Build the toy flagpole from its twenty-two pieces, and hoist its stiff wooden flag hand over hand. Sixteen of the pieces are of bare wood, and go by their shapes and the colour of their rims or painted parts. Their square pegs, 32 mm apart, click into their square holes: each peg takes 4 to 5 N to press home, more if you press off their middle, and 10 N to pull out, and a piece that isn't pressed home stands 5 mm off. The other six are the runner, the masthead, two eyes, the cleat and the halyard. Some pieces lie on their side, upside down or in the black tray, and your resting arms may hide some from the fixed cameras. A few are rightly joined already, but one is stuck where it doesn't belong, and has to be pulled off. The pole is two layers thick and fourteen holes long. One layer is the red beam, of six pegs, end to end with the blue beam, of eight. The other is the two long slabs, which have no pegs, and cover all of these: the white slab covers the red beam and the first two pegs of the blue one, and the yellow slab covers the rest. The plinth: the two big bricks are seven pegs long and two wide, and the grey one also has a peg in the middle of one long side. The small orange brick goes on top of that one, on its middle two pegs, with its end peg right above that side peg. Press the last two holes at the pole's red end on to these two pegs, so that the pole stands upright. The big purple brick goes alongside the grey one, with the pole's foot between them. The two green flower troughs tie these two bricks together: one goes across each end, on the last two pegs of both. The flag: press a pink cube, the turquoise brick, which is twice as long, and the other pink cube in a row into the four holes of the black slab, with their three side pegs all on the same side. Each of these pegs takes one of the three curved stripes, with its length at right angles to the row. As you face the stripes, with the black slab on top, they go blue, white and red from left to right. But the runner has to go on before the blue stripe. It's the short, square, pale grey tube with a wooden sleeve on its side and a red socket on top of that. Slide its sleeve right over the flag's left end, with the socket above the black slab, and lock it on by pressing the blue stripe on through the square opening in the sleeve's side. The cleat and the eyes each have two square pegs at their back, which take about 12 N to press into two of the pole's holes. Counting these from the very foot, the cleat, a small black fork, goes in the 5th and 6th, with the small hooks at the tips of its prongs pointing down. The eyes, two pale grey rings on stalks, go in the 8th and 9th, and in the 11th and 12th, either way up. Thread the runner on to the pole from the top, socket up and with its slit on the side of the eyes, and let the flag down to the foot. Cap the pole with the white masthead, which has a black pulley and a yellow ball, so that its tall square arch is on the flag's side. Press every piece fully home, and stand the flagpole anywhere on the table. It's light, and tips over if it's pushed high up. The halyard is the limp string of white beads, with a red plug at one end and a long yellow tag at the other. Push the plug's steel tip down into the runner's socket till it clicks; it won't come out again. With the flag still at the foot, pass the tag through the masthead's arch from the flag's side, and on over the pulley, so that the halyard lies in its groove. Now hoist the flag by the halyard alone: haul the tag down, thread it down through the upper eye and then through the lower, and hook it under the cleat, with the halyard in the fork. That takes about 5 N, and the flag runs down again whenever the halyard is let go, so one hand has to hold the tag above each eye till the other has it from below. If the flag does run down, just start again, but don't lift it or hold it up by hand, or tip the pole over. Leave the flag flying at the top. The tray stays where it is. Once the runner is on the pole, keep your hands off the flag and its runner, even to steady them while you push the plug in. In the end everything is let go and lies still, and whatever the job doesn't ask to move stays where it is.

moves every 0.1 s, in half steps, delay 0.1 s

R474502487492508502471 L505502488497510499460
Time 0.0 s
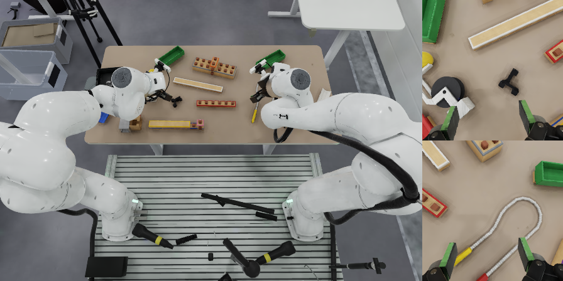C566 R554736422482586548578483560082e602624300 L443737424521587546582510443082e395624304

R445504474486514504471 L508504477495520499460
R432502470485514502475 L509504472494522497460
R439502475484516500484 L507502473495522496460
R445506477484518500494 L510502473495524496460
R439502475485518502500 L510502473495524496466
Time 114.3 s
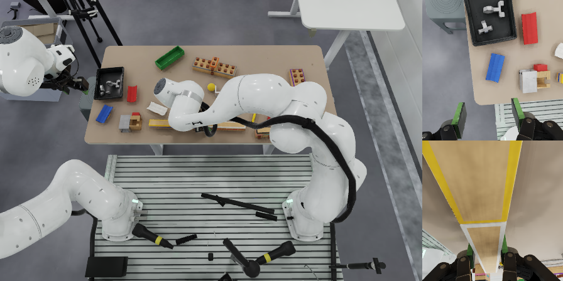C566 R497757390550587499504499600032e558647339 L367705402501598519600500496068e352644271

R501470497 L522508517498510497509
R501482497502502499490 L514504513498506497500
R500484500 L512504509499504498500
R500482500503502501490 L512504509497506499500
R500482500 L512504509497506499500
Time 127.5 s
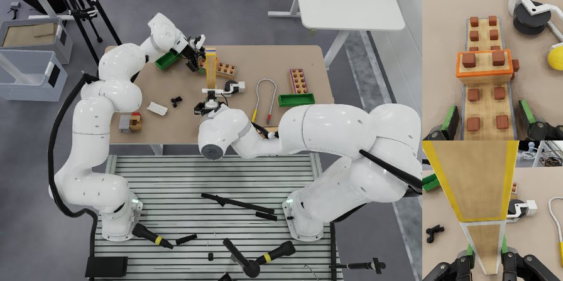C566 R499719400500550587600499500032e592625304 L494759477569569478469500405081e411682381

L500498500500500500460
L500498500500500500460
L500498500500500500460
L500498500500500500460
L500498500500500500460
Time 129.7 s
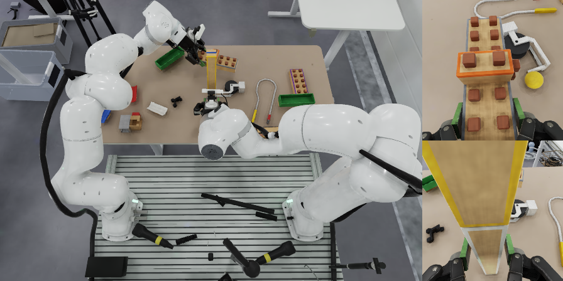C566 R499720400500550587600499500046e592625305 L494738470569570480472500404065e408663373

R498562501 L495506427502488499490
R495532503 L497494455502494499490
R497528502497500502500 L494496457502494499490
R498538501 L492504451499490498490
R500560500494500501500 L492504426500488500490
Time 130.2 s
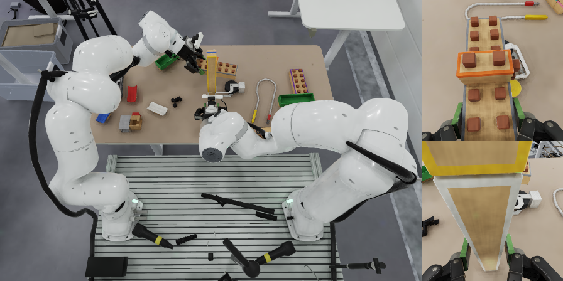C566 R499731400500552585600499500046e587626309 L493738457570570485479499402065e405649362

R497536502 L495494452503492501490
R497530502 L495496459502492499490
R496538500498500501500 L492504451501490497490
R499562498496500500500 L490502427502490499490
R497534502 L494494455503494501490
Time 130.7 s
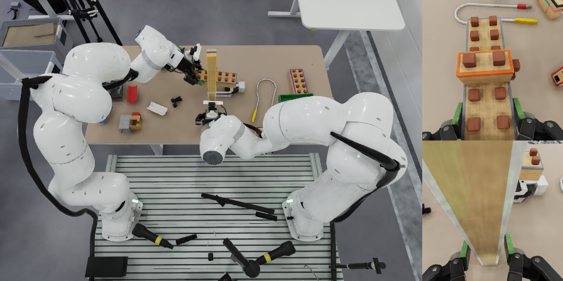C566 R499743400500555583600499500046e582628315 L492738441571570490487499401065e404638350

R498526504498500501500 L494500462500492500490
R498540501496500500500 L492512454499490498490
R498562501 L490514427502488499490
R496536505 L494520434502490499490
R496506505 L493538448502492499490
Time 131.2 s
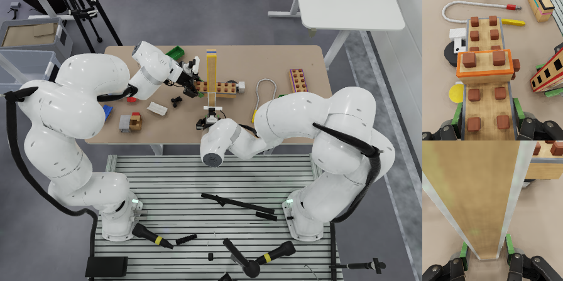C566 R499754400500558582600499500046e576630321 L490740426571570496494499400065e405631337

R498492501 L492550463502492499490
L496530477502494499490
R501502497498502501460 L501520490
R499500498498502501460 L498524501
R499500498500500500460 L496536500
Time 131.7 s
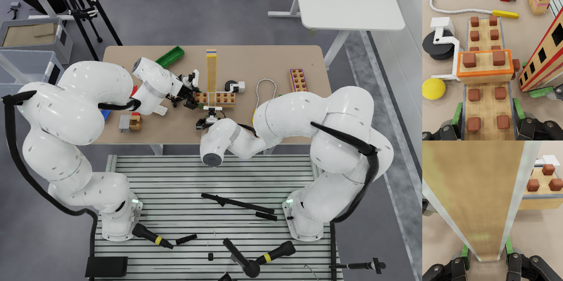C566 R499754400500557582600500500038e576631321 L490748418572570498498499400065e406630334

R500500500500500500467 L497530499
R500500500500500500468 L500518500
R500500500500500500468 L500514500502496499490
R500500500500500500468 L500516500
L500516500
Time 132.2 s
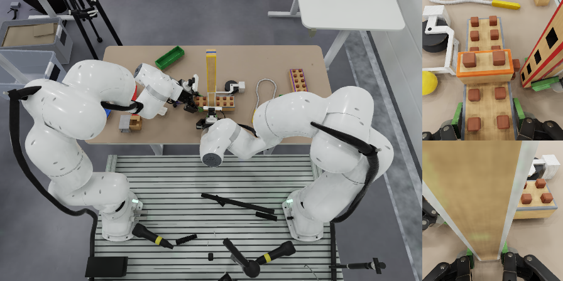C566 R499754400500557582600500500032e576631321 L489755417572570499499500400065e406632338

L500514500
L498514501
L499508503
L499504503
L498500504
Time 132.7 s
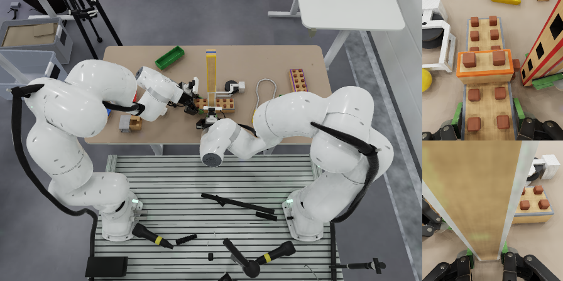C566 R499754400500557582600500500032e576631321 L489758417572569499499500400065e406633340

hold
hold
hold
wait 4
L501502495
L503504489
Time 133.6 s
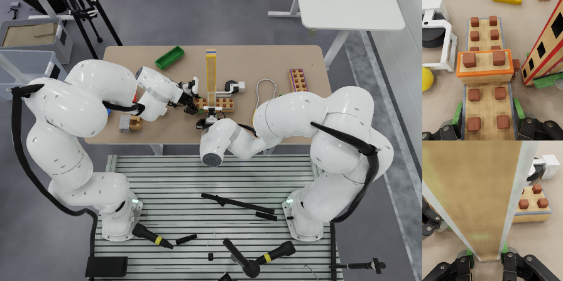C566 R499754400500557582600500500032e576631321 L489758417572569500500500400065e406633340

L503504489499498498490
L503502489
L499502487
L500502488
L499502494
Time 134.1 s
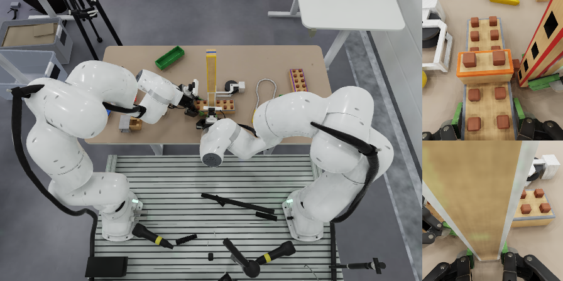C566 R499754400500557582600500500032e576631321 L490759414573569500501500400065e407633339

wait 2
L499502494
L499502491
L499502487
L499502487
L498506489
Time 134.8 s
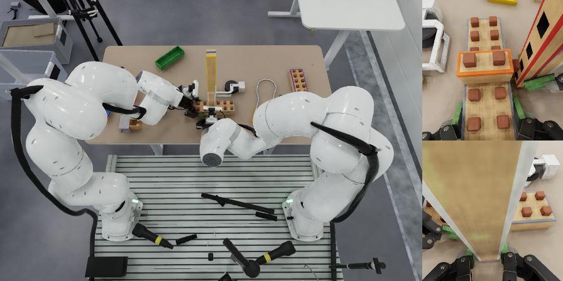C566 R499754400500557582600500500032e576631321 L490759413573569500501500400065e407632338

L499510491
L496506493
L492504493
L493500492
L496496493
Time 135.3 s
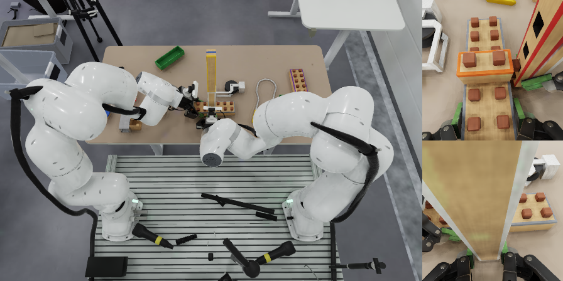C566 R499754400500557582600500500032e576631321 L489759412573568501501500400065e407632338

L502496496
L508496498
L510500497
L510506497
L504508495
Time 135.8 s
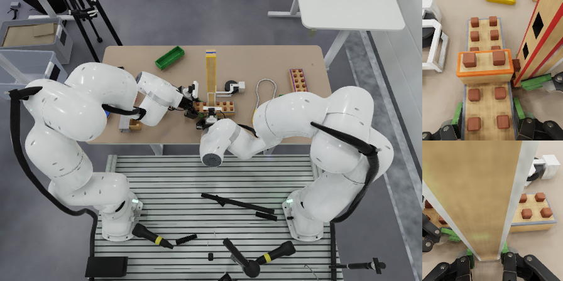C566 R499754400500557582600500500032e576631321 L489758412572569501501500400065e407632337

L500508496
L499504494
L499502491
R498500501 L498502489
R498500504 L499502487
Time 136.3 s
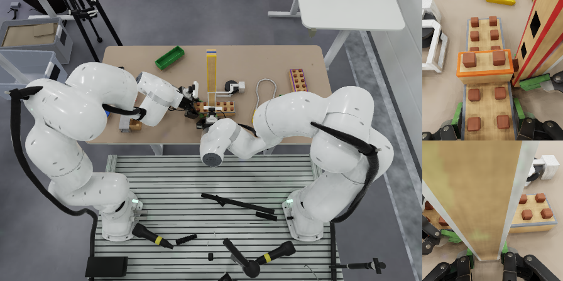C566 R499754400500557582600500500032e576631321 L490759412573569501501500400065e407632338

R499500505 L499502487
R500500507 L500502488
R501500509 L499502487
R500500512 L501502486
R501500513 L502502483
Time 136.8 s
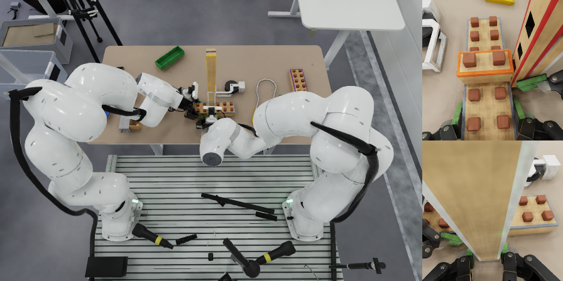C566 R499754400500558582600500500032e576631321 L489759411573569501502500400065e407631337

R502500515 L501502481
R500500516 L502502480
R500500516 L503502477
R502500515 L503502477
R503500517 L505502476
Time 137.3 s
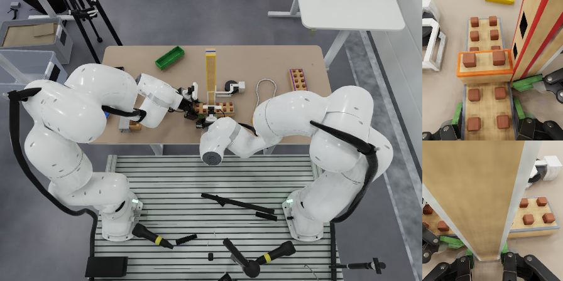C566 R499754401500558582600500501032e576631322 L489759411573569502502500400065e407631336

R502500520 L506502474
R504500523 L506502474
R503500526 L506502471
R504500528 L507502468
R500500500500500500490 L500500500500500500490
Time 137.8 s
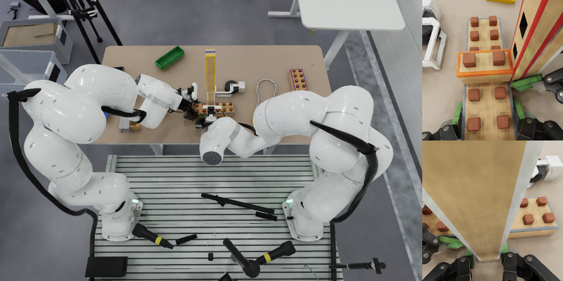C566 R498754401499558582600500501032e576631322 L488759411572569503503501400065e407631336

hold
hold
hold
R500500500500500500514 L502500499500500500515
R500500500500500500514 L502500499500500500515
R500500500500500500514 L500500500500500500515
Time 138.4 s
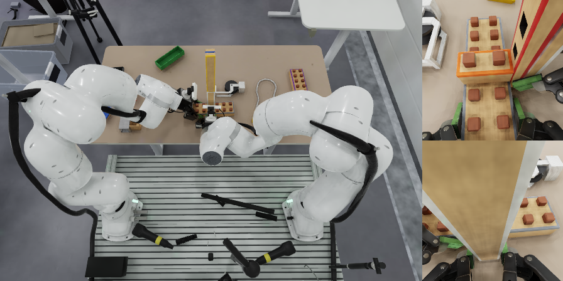C566 R498754401499558581600500501035e576631322 L488758411572569503503501400067e407631335

R500500500500500500508 L500500500500500500510
hold
hold
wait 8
R502468499 L472474500
R503438498 L446448499499500503500
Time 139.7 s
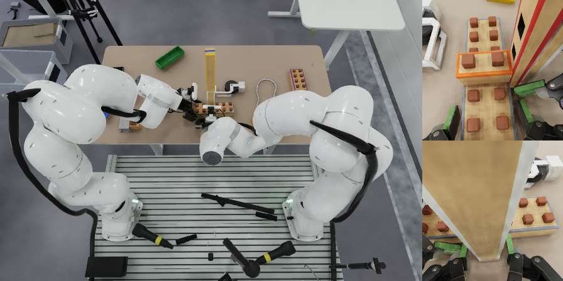C566 R498754401499558582600500501046e577631321 L488758411572569503503501400080e407630334

R504416495 L445436502494498517460
R507424492 L466450506490496531460
R506434494 L488474516489496537460
R504432495497502499500 L485486518490496534466
R502458496 L490494510491498521474
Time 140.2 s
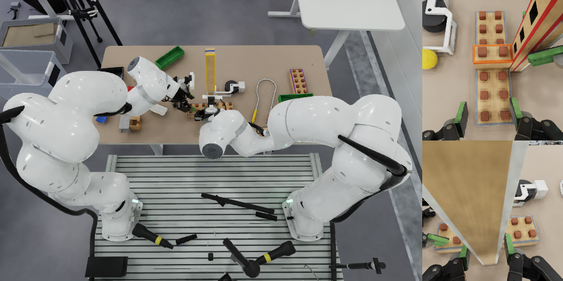C566 R499734401499557582600500501046e586626311 L478747413557582500506496400055e406627322

R501458495 L493494511493496520483
R502450496 L489498513493494527492
R502450496 L494496513495496524500
R502480496 L496494514492498523500
R501512497 L487500514492496530500
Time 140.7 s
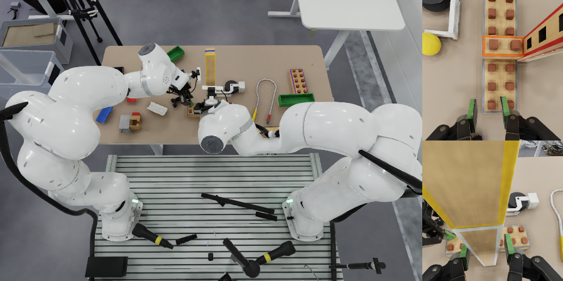C566 R499722400500558582600500501046e592625304 L476745416538592496511492401034e406627325

R497506499500502500460 L488498523493494539500
R498496501501502502460 L491498521493492536500
R499500498501500502460 L489502520493492536500
R503502501500500500467 L487500521493494536500
R503502501500500500468 L490498522493494536500
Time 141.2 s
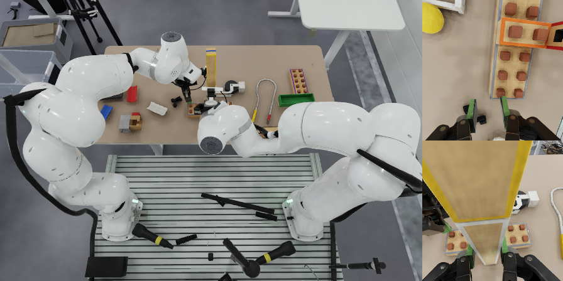C566 R499723400500558582600500500032e592625305 L472746420508599491520490402034e408631334

R503502501500500500468 L491500521495494535500
R503502501500500500468 L489500520496494537500
L489500520496494537500
L493502520497494534500
L495502519497496527500
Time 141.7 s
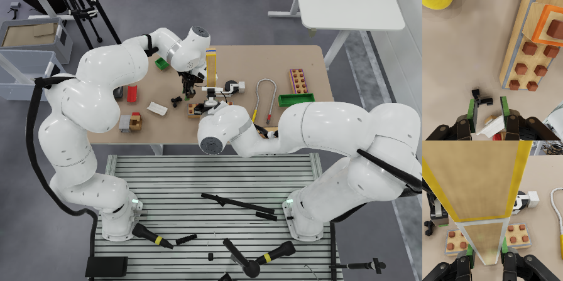C566 R499723400500558582600499500032e592625305 L469747424475596486528493404034e414639347

L495502515499496522500
L494500513500496521500
L495502512499498522500
L498504513499498522500
L500502512500498516500
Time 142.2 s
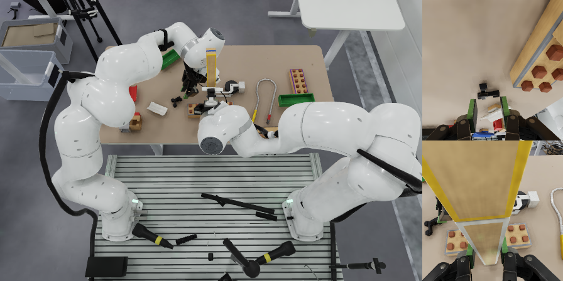C566 R499723400500558582600500500032e592625305 L466748427456588483532497405034e421647355

L501498506501498506500
L501496502
hold
hold
L503500498
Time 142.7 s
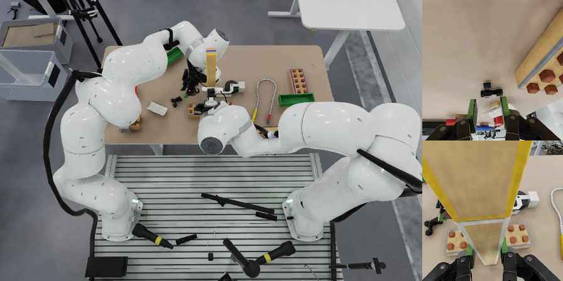C566 R499723400500558582600500500032e592625305 L466748429452586482533499406034e423650357

hold
hold
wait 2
L487516498500498500500
L477530497500494500500
L477534497
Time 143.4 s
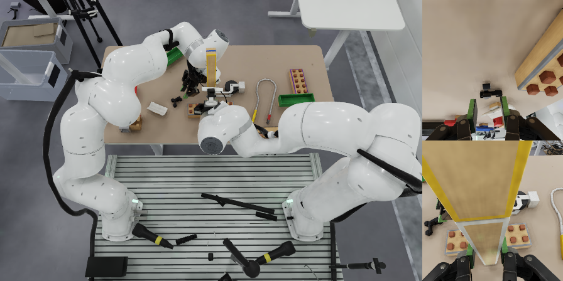C566 R499723400500557582600500500032e592625305 L465750428452586482534499406034e423650357

L485524497
L490516494500498500500
L488516495
L490514499
L496508500
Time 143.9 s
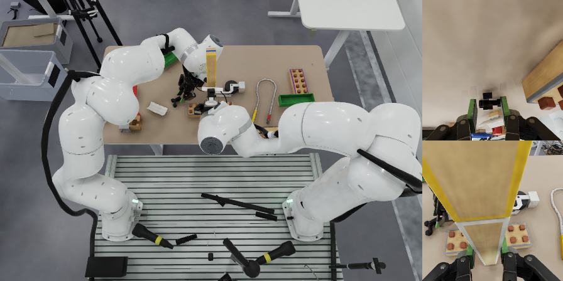C566 R499723400500557582600500500032e592625305 L461756427453586480537499407034e421650358

L497506499
L495510499
L492514498
L492512498
L496504500500500500466
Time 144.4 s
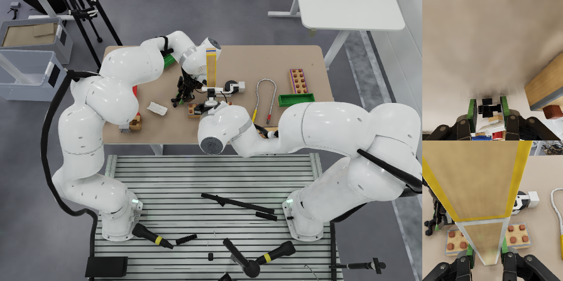C566 R499723400500557582600499500032e592625305 L459759427453586480537499407034e421649358

L498500501501500502466
L499500503501500502468
L499500503500502500477
L498500501500502500485
L498500501500500500486
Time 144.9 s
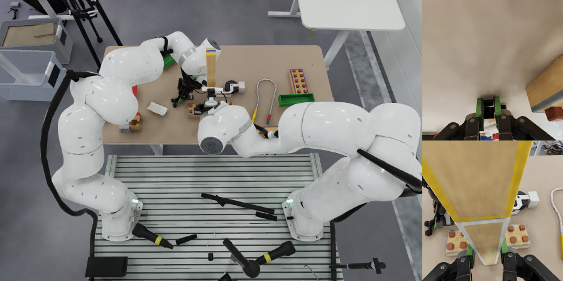C566 R499723400500557582600499500032e592625305 L459759427453586480537499407015e421649358

L498500501501500502486
hold
hold
hold
hold
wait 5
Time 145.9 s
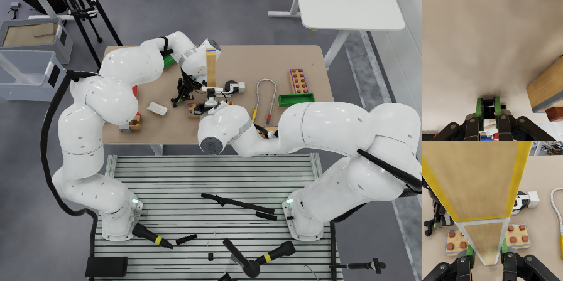C566 R499723400500557582600500500032e592625305 L459759427453586481537499407015e421649357

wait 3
L498468504505492501490
L492434507512486505490
L484440509520480507490
L481474507523474508490
L479508508525474507490
L480504514525474507490
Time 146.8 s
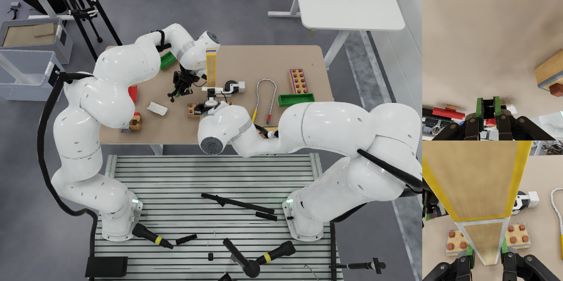C566 R499723400500557582600500500032e592625305 L456750429451586486552516416015e420645353

L481492511527474507490
L481492511527472507490
L479498512526474506490
L479498512526474506490
L479496512528474505490
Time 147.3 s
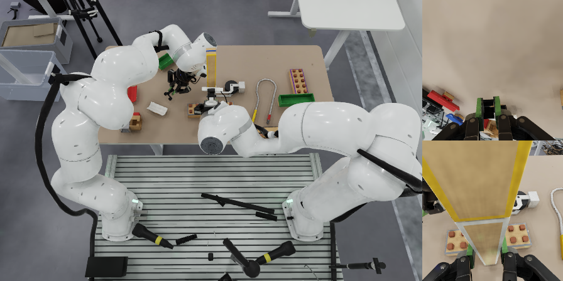C566 R499723400500558582600500500032e592625305 L450749433448585493570538439015e419643351

L481496511528474505490
L479498512527474503490
L479498512527474503490
L481498511527474503490
L480496509527476503490
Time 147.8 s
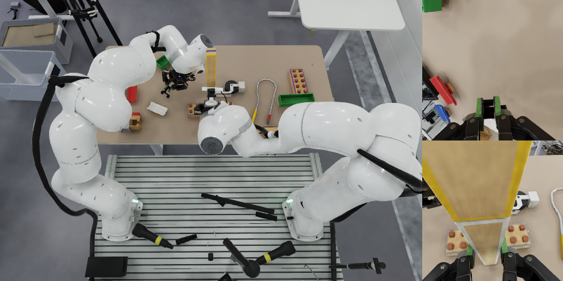C566 R499723400500558582600500500032e592625305 L445748437445583501580553471015e419641349

L479496512529476502490
L479496512529474502490
L481496511528474500490
L481498511528476500490
L478496510530476499490
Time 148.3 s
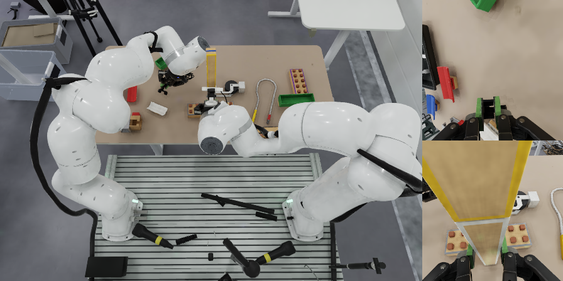C566 R499723400500558582600500500032e592625305 L440746440442581509581558506014e418640347

L478496510530474499490
L481496511529476497490
L481498511527476498490
L478498510529476497490
L479496512530476499490
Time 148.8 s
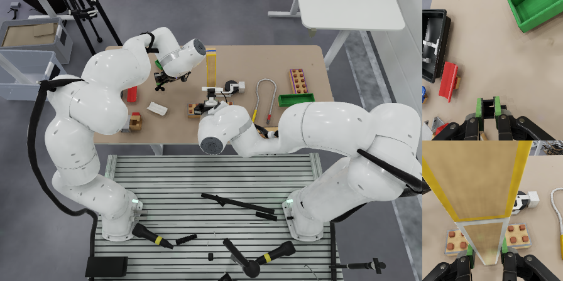C566 R499723400500558582600500500032e592625305 L435745444440578516576551540014e417638345

L481496511530476496490
L481496511530476496490
L478496510529478495490
L478496510529478495490
L481496511529476495490
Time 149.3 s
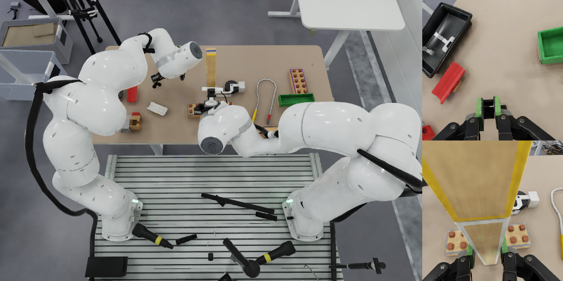C566 R499723400500558582600500500032e592625305 L429744447437575523565533569014e416637343

L481496511530476496490
L481502511529478495490
L481506511531478494490
L483514507520486495490
L492518502511494498490
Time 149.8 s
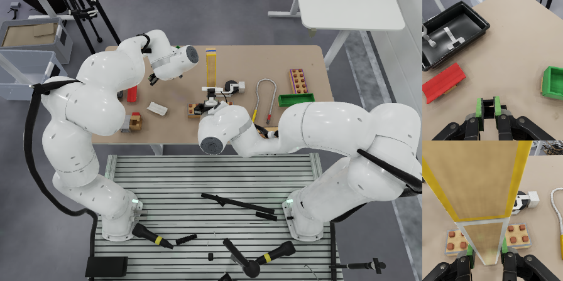C566 R499723400500558582600500500032e592625305 L424744450435570529549509587014e415636343

L497520499506496499490
L497518502505496497490
L497516502505496497490
L495514503505498497490
L497516502506498499490
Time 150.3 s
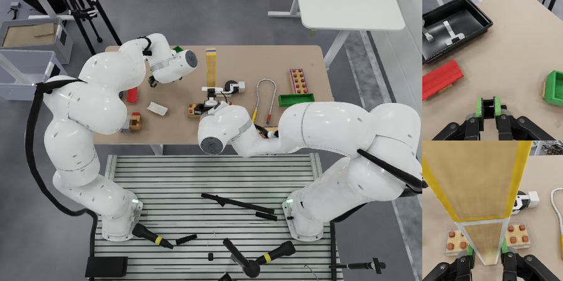C566 R499723400500558582600500500032e592625305 L423748451435570530545503589014e416637344

L496512500
L497506499
hold
hold
hold
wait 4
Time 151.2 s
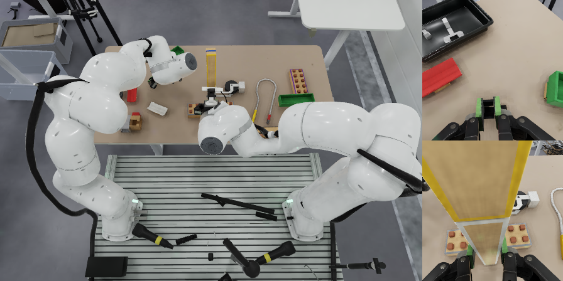C566 R499723400500558582600500500032e592625305 L423750451435569531544501590014e416638345

hold
L500504500
L500508500
L500512500
L501514502
L502512503
L501518502
L500500500
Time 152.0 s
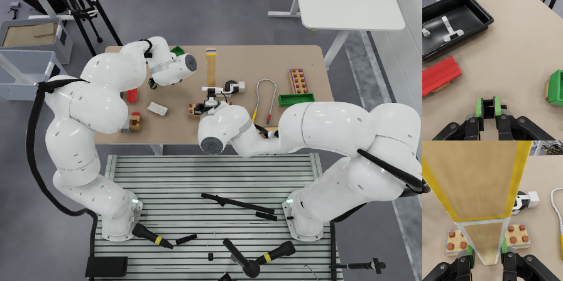C566 R499723400500558582600500500032e592625305 L423751451435569532544501590014e416638345

hold
hold
hold
L500500500500500500520
L500500500500500500520
L500500500500500500520
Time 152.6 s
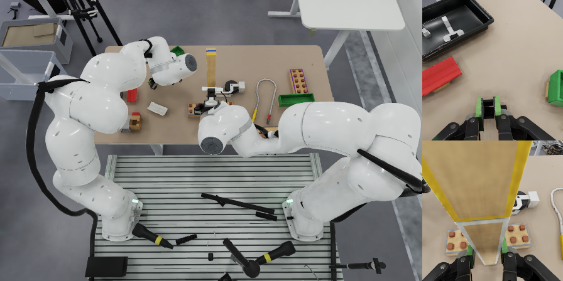C566 R499723400500558582600500500032e592625305 L423751450435569532544501590018e416638345

L500500500500500500512
hold
hold
hold
hold
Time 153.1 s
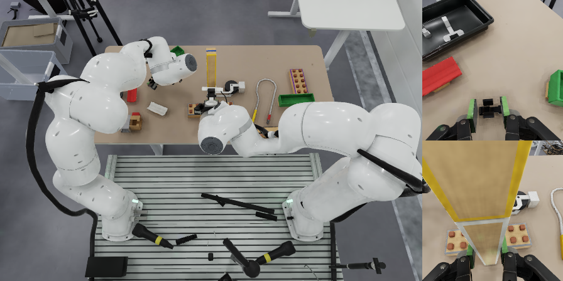C566 R499723400500558582600500500032e592625305 L423751450435569532544501590034e416637344

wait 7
L522476490497502499500
L544450479496504500500
L535452480484514500500
L513478490474524499500
L492506502471526494500
L495502503472526495500
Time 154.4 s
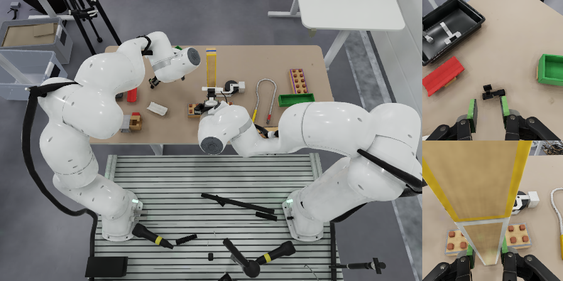C566 R499723400500558582600500500032e592625305 L429744448440574530556512582034e415635340

L501494497473526497500
L501494497474528494500
L497498502475528493500
L494498501475528493500
L497500499476530495500
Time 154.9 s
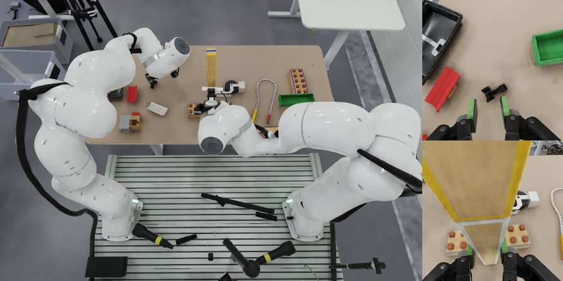C566 R499723400500558582600500500032e592625305 L428743449450583526576527559034e411633339

L500500500477530492500
L497500502477530492500
L496498500477532492500
L498500501480532493500
L498500501482532492500
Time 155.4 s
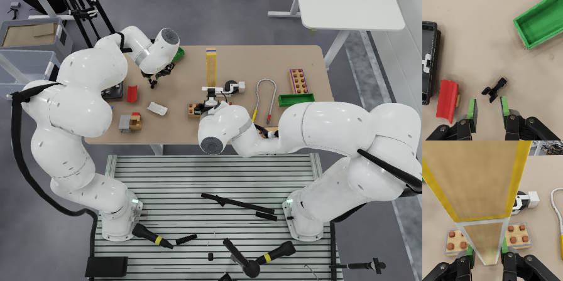C566 R499723400500558582600500500032e592625305 L427743449462590520590532528034e408632338

L496500500481532490500
L496498500481532490500
L497498502483534491500
L499500503485534490500
L498500501484532488500
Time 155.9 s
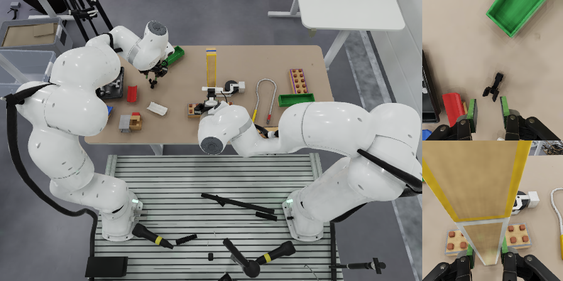C566 R499723400500558582600500500032e592625305 L426743450474595515596527493034e405632338

L496498500484534488500
L498498501487534489500
L498498501487534489500
L497498502489534488500
L498498504489534488500
